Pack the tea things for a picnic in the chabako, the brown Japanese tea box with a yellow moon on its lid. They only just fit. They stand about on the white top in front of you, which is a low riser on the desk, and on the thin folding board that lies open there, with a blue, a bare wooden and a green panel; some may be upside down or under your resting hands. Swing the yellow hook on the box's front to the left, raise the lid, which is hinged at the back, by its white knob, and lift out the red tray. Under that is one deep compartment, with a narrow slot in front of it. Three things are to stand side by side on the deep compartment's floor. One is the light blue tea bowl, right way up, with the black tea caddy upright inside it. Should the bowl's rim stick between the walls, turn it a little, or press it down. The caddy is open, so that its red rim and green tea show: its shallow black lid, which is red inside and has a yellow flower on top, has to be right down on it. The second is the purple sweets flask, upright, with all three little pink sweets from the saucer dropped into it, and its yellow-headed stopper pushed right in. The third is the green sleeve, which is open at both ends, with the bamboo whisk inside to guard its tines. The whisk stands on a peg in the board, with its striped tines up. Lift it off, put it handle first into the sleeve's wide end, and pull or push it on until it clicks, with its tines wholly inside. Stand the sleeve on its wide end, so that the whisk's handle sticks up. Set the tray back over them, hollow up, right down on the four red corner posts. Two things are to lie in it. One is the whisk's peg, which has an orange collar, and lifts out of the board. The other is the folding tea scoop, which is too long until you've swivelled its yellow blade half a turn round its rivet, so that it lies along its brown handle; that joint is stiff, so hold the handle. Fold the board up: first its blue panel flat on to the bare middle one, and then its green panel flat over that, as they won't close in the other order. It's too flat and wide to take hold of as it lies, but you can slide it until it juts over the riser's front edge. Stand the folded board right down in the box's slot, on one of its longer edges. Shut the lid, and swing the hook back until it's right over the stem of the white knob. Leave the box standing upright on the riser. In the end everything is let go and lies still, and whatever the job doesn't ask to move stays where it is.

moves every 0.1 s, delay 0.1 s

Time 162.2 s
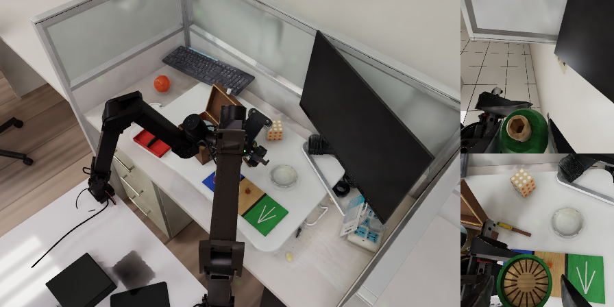C553 R514702413530577557577517438061 L515705412579469447560518578041

R502502503
R502502503
R501501503
R500501502
R500501501500499500468
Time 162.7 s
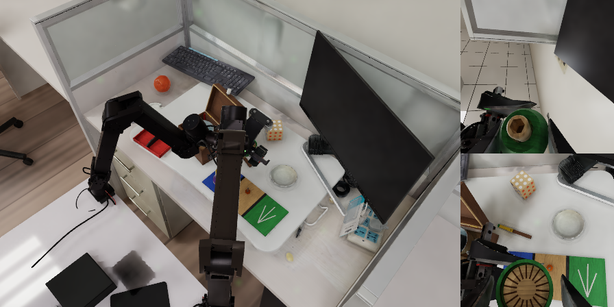C553 R514703414530576558576517438061 L515705412579469447560518578041

R500501501500499500468
R500500501500499501481
R500500501500500500489
R499500501500500500489
R500500500500500500489
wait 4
L500500500500500500519
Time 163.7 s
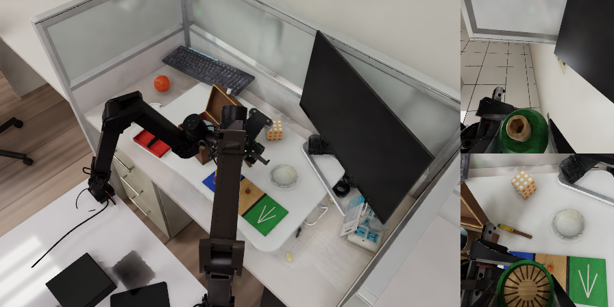C553 R514703414530576558577517438042 L516705412579469447560518578041

L500500500500500500519
L500500500500500500513
hold
hold
hold
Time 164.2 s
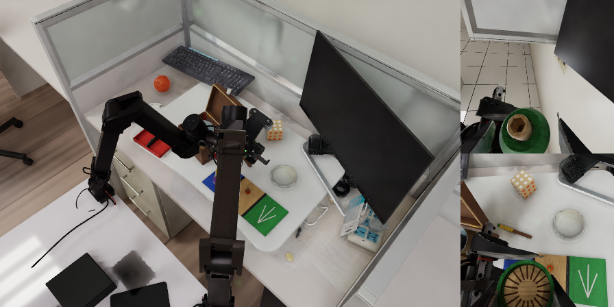C553 R515703414530576558577517438042 L516705412579469447560518578059

hold
L493504505
L485507510
L472507512495502505476
L463503512491503509476
L462494501482505516487
L465490492476507523500
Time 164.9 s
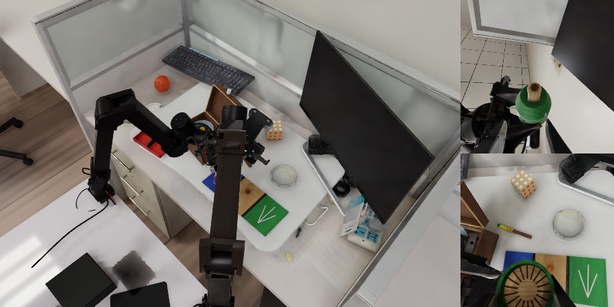C553 R515703414530576558577517438042 L504707416581471449558530576037

R496503497501503507490 L468502487472507528500
R493507495501506513490 L470519488470506530500
R487512492500511524490 L473534490471505529500
R484515490499514531490 L474537491473504527500
R482516489497516535490 L481530493479502520500
